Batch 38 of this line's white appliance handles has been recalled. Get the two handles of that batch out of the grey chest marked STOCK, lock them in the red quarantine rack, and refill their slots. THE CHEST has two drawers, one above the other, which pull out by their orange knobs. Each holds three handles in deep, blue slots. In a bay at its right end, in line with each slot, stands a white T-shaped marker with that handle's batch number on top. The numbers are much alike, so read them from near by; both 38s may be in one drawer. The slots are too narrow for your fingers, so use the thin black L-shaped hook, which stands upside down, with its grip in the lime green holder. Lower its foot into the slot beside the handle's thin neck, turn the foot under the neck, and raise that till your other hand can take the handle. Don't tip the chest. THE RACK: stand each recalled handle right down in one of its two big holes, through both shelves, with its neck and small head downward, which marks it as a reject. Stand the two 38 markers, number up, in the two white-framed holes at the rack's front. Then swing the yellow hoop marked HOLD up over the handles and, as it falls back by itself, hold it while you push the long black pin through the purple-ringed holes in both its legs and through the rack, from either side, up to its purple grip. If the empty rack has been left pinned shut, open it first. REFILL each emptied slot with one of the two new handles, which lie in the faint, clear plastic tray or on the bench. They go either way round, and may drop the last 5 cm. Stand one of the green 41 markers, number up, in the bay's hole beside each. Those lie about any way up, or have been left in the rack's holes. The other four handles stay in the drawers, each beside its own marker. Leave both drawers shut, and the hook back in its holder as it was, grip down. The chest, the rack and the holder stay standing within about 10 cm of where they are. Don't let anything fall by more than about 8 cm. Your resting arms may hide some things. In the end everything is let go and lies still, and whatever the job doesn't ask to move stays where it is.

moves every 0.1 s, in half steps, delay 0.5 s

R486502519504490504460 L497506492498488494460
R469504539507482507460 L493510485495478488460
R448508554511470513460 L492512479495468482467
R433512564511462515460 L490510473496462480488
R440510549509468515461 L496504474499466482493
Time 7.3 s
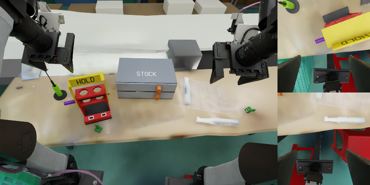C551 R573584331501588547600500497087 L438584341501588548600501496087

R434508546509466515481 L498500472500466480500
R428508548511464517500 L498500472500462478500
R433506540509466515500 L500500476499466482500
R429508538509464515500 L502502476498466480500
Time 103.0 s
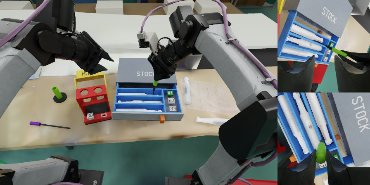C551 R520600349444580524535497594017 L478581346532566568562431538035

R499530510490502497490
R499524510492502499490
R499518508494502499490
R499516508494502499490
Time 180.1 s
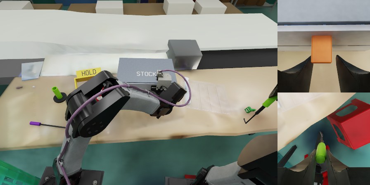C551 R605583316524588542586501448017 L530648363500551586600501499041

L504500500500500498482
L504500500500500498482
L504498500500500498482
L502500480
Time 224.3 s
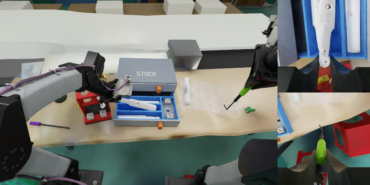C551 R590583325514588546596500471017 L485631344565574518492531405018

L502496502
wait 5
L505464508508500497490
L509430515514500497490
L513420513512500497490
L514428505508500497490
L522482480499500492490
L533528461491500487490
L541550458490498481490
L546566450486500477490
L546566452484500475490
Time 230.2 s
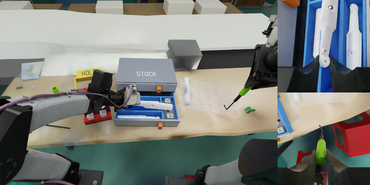C551 R590583325514588546596500471017 L501636343582551527504541409018

L498504500
hold
hold
hold
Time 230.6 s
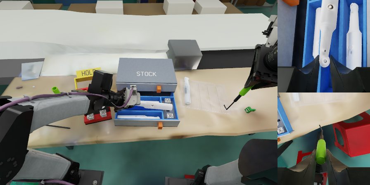C551 R590583325514588546596500471017 L501636343582551527504541409018

hold
hold
L500498502500498500516
L500498502500498500516
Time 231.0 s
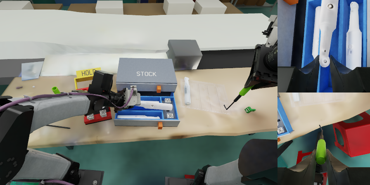C551 R590583325514588546596500471017 L501637343581552528505541409018

L500498502500498500514
L502494502
L502494502
L502494502
L499454510508500495500
L494416519513500493500
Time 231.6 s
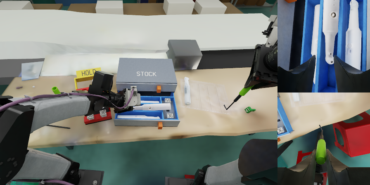C551 R590583325514588546596500471017 L500638342580553528505541409033

L516410519506498501514
L540416519499500510514
L562442519490498523508
L572468518482494530500
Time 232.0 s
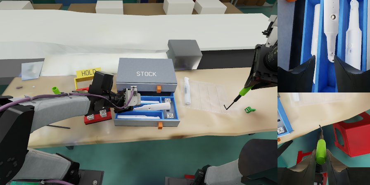C551 R590583325514588546596500471017 L500638342580553528505540408034

L572486520481490536500
L570488522481486536500
L570484524483486536500
L568484524483486534500
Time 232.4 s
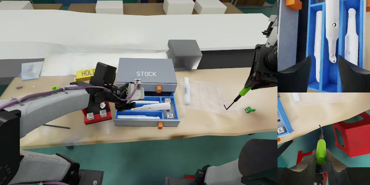C551 R590583325514588546596500471017 L504629341578558524502536407047

L548482526492488523500
L542484525494488519500
L538482519494490519500
L546482520493494517500
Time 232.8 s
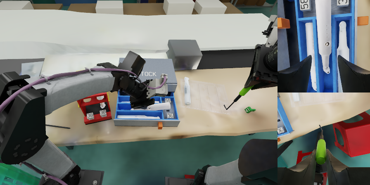C551 R590583325514588546596500471017 L516630340563577512495519402047

L540486517495494512500
L532490517499496506500
L523492516500496504500
L521494512500498504500
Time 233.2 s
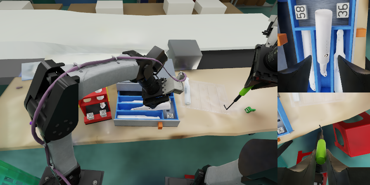C551 R590583325514588546596500471017 L525630341546588504497506400047

L523496510
L523498510500498502500
L521498510500498504500
L517496511
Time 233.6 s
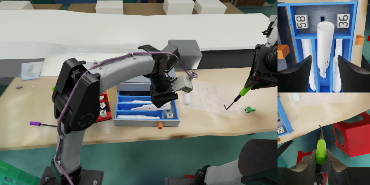C551 R590583325514588546596500471017 L530630341540592501498502400047

L511492511
L507488509
L507488509
L507488509
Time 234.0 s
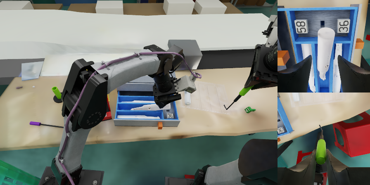C551 R590583325514588546596500471017 L532632341538593499498500400047

L507488509
L505490508
L502496504
hold
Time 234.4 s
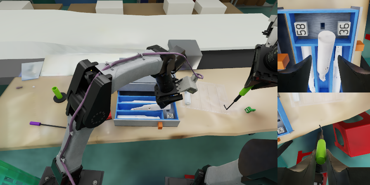C551 R590583325514588546596500471017 L533632341536593499499499400047

hold
hold
hold
hold
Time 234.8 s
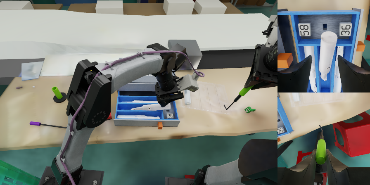C551 R590583325514588546596500471017 L534631342537593501499501400047

L495516490498506504500
L492532479499512508500
L490532479499512508500
L492538481499512508500
L497534490500510506500
L499536492500508504500
L499542492498506504500
